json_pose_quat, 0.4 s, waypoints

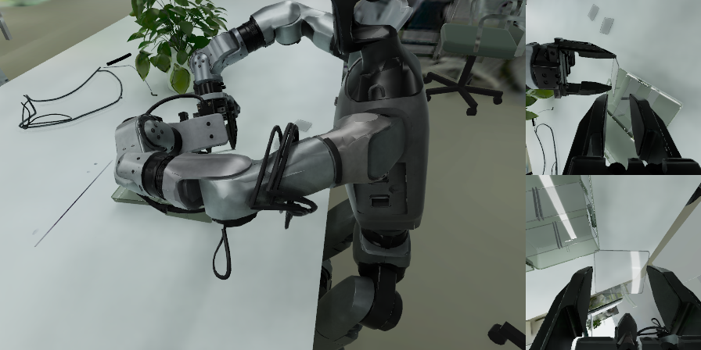R 281 -21 137, -32 55 -77, -93 -4 36, 49. L 282 55 183, -17 -76 -63, -40 64 -66, 20. Camera 48 526 563, 19 -73 -65, -97 -25 0
{"right": {"position": [0.281, -0.021, 0.137], "rotation": [0.074, -0.640, 0.690, 0.329], "gripper": 0.049}, "left": {"position": [0.282, 0.055, 0.183], "rotation": [0.165, 0.153, -0.890, 0.397], "gripper": 0.020}}

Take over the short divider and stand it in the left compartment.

{"right": {"position": [0.281, -0.006, 0.146], "rotation": [0.093, -0.658, 0.649, 0.370], "gripper": 0.038}, "left": {"position": [0.283, 0.055, 0.183]}}
